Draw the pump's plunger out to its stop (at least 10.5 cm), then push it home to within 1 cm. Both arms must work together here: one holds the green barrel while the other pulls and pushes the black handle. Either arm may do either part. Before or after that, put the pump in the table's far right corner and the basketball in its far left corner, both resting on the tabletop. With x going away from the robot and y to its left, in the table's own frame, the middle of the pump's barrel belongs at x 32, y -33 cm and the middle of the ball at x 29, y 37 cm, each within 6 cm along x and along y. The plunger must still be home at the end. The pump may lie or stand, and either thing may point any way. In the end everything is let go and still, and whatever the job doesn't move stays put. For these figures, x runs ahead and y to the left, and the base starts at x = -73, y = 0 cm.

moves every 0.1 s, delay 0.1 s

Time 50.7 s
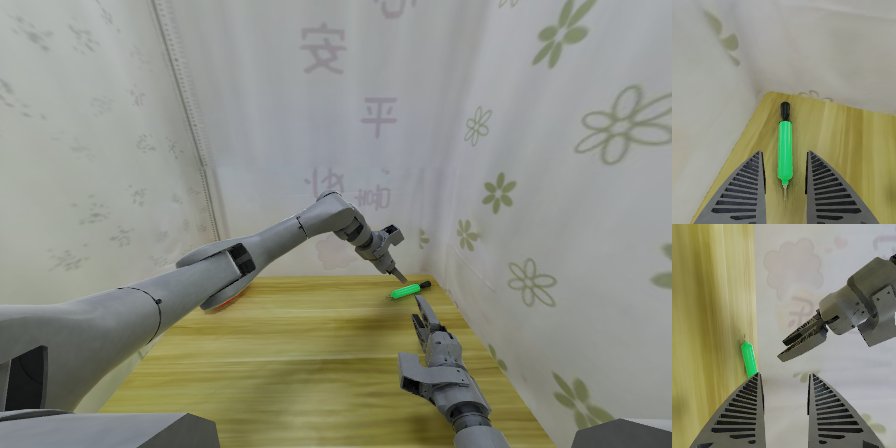C527 R562616347506513599500401513059e571579182 L559621384556578529539505408054e441552320 E500527

L497496498
L499499498
hold
hold
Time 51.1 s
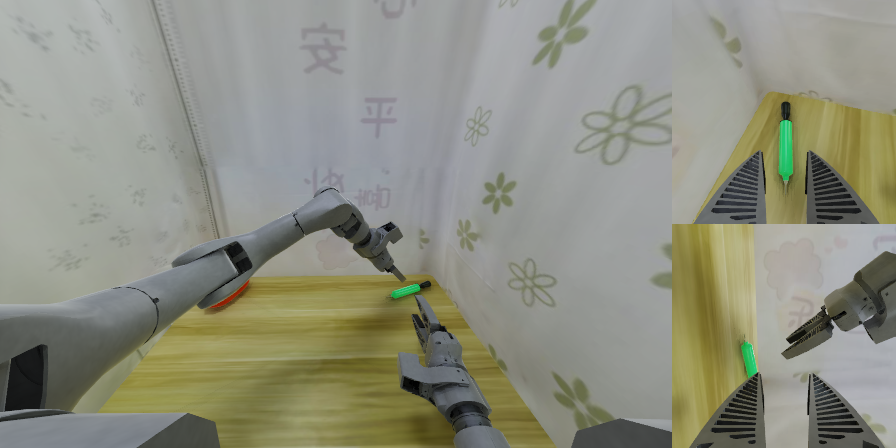C527 R562616347506513599500401513059e571579182 L559620384556578529539506408054e439552320 E500527

hold
hold
hold
hold
hold
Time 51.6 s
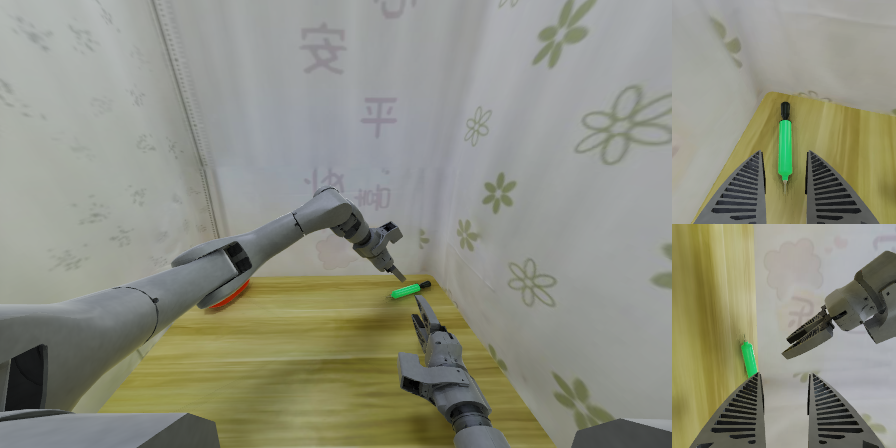C527 R562616347506513599500401513059e571579182 L559620384556578529539505408054e439552320 E500527

hold
hold
hold
hold
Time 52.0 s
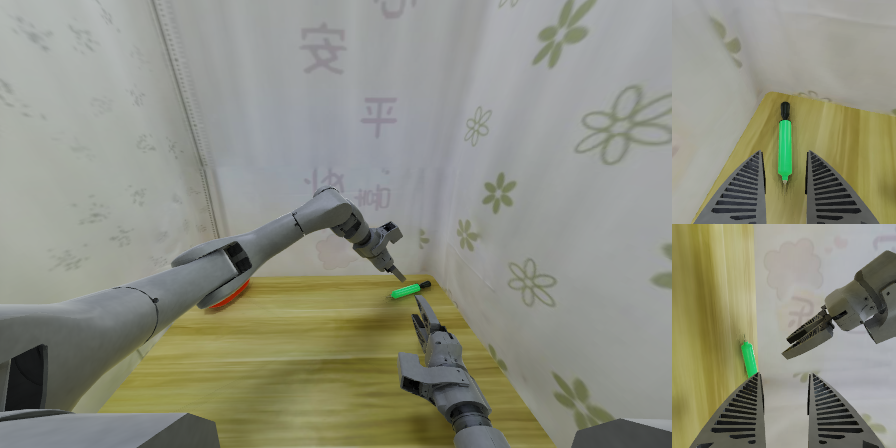C527 R562616347506513599500401513059e571579182 L559620384556578529539505408054e439552320 E500527

hold
hold
hold
hold
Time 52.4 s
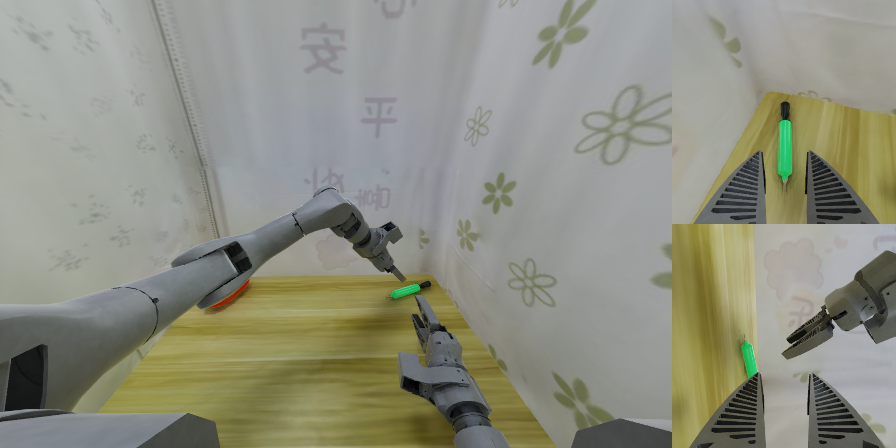C527 R562616347506513599500401513059e571579182 L559620384556578529539505408054e439552320 E500527

hold
